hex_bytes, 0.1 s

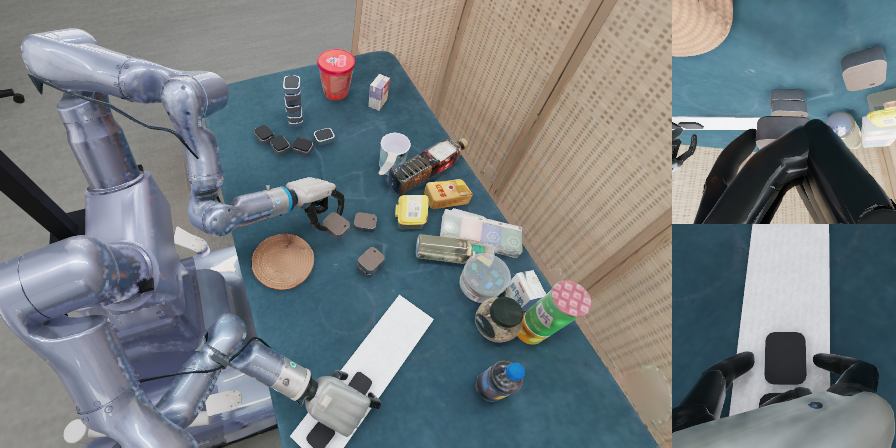R 43 876 153, 34 81 47, 81 0 -59, 52, tips 8 90 125, -2 133 145, -13 80 91, -31 83 85, -46 81 73. L -11 802 511, 53 73 -42, 62 0 78, 46, tips 13 92 120, 31 131 139, 33 73 86, 42 80 64, 58 79 56. Camera 907, 0 85 53, 100 0 0

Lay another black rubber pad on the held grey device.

7E67FD81F8008008006FD800800800800800800800800800800800800800800800800800800800800800BF9800800800800800800800800800800800800800800800
